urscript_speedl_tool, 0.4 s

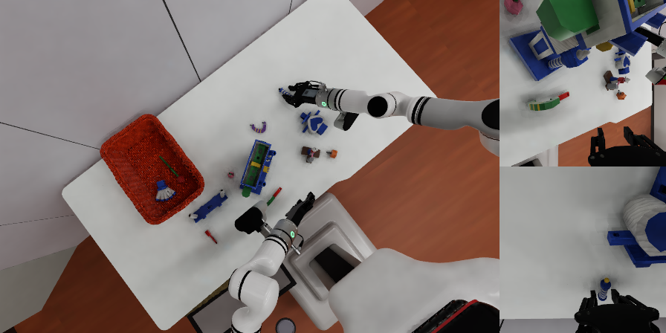R 131 801 323, -58 72 38, -57 -2 -82, 29. L 160 725 -31, 49 73 48, 55 -68 49, 39. Camera 825, 0 100 9, 100 0 0

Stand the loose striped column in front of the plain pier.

speedl(in_tool([0.002, 0.002, 0.009, 0.00, 0.00, 0.00]), a=5) # right
rq_move(139) # right
speedl(in_tool([0.000, 0.000, 0.000, 0.00, 0.00, 0.00]), a=5) # left
rq_move(90) # left
